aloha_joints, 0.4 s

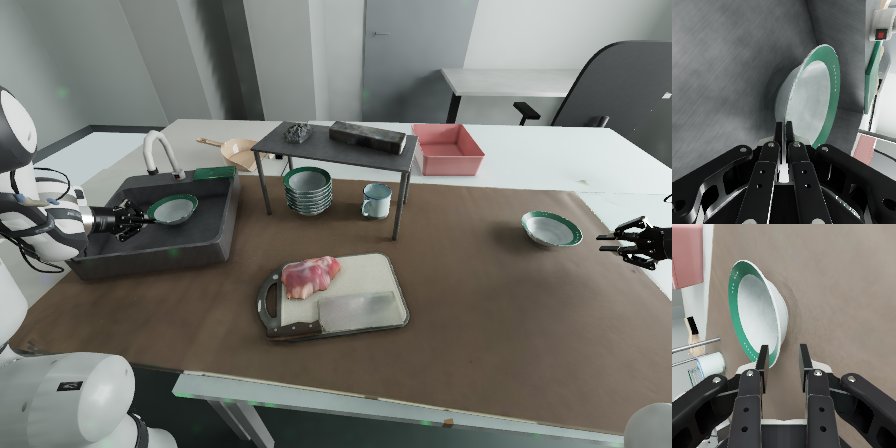R joints -25 16 -14 -123 72 119 -41, 555 -627 72, 58 55 -60, -44 -41 -80, 29. L joints 9 14 26 -129 -90 128 42, 546 680 57, 74 -34 -59, 53 -25 81, 6. Camera -73 3 623, 75 11 -65, 12 -99 -2
[0.159, 0.248, 0.462, -2.253, -1.563, 2.228, 0.733, 0.07, -0.434, 0.280, -0.252, -2.155, 1.264, 2.085, -0.719, 0.34]

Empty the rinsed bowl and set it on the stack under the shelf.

[0.128, 0.160, 0.477, -2.260, -1.354, 2.286, 0.576, 0.01, -0.434, 0.280, -0.252, -2.154, 1.264, 2.085, -0.719, 0.34]
